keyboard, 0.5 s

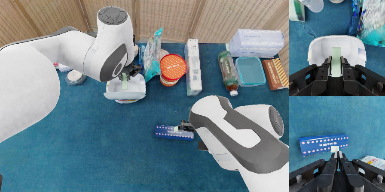R 149 706 148, -46 88 13, -88 -48 7, 2. L -71 674 343, 0 100 2, 100 0 1, 16. Camera 835, 1 93 36, 100 -1 0

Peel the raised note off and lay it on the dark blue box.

R> x1 L> f65 x16
